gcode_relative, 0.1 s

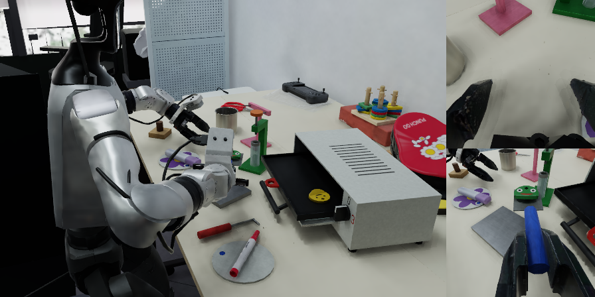R 249 -46 102, 45 84 -31, 88 -47 1, 15. L 305 293 32, 69 -43 -58, -53 -84 -1, 83. Camera -17 -776 510, 30 85 -42, 94 -33 0

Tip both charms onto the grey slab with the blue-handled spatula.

T1 G91 G1 X-3.8 Y-3.5 Z-6.2 A-0.2 B0.2 C3.9 S0.0
